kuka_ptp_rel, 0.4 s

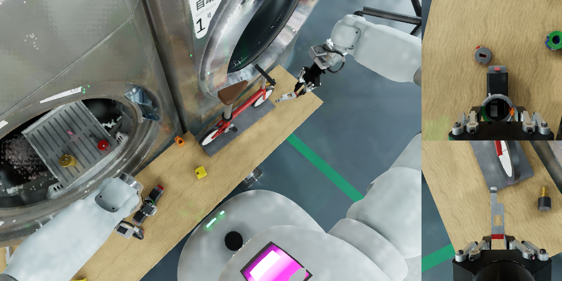R joints 20 5 -80 70 26 0 -67, 345 -575 282, 2 24 -97, 92 -39 -8, 24. L joints -44 -60 112 -105 96 -46 -8, 390 149 264, -1 0 -100, 96 28 -1, 53. Camera 203 13 1180, 23 -20 -95, -66 -75 0

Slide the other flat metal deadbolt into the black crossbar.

R: PTP_REL {A1 0.32, A2 -0.58, A3 0.13, A4 5.39, A5 -3.05, A6 10.79, A7 -2.93}
R: GRIP(7.4)
L: PTP_REL {A1 -0.13, A2 -1.33, A3 0.26, A4 -0.77, A5 -26.62, A6 1.88, A7 19.10}
L: GRIP(36.8)
